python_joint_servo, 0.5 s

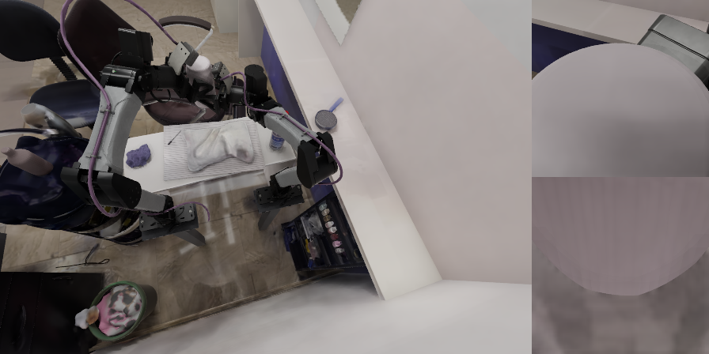R joints 17 70 49 13 -49 -5, 309 -1 347, 40 91 -8, 91 -41 -1, 74. L joints -20 80 91 -46 41 24, 308 2 400, 35 -83 -44, -92 -40 1, 89. Camera -249 3 899, 35 -21 -91, -26 -96 12
right.servo_j([0.302, 1.221, 0.862, 0.235, -0.847, -0.084])
right.gripper.move(0.074)
left.servo_j([-0.345, 1.397, 1.580, -0.805, 0.715, 0.427])
left.gripper.move(0.089)

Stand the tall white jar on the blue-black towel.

right.gripper.move(0.063)
left.servo_j([-0.345, 1.400, 1.581, -0.784, 0.710, 0.415])
left.gripper.move(0.090)
